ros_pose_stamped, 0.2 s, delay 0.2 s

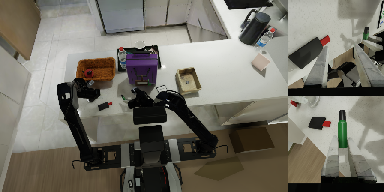R 352 127 58, 47 74 -48, 56 -67 -49, 14. L 385 281 91, 17 -68 -72, 4 -72 69, 41. Camera -141 27 1065, 46 -3 -89, -10 -100 -2
right_pose: {position: {x: 0.3516, y: 0.1270, z: 0.0576}, orientation: {x: -0.841, y: -0.178, z: -0.357, w: 0.365}}
right_gripper: {position: 0.0144}
left_pose: {position: {x: 0.3848, y: 0.2806, z: 0.0907}, orientation: {x: 0.925, y: 0.050, z: 0.070, w: 0.369}}
left_gripper: {position: 0.0406}

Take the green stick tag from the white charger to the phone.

right_pose: {position: {x: 0.3646, y: 0.0222, z: 0.0577}, orientation: {x: -0.876, y: -0.204, z: -0.344, w: 0.270}}
right_gripper: {position: 0.0000}
left_pose: {position: {x: 0.3913, y: 0.4095, z: 0.0865}, orientation: {x: 0.973, y: 0.024, z: 0.143, w: 0.181}}
left_gripper: {position: 0.0584}
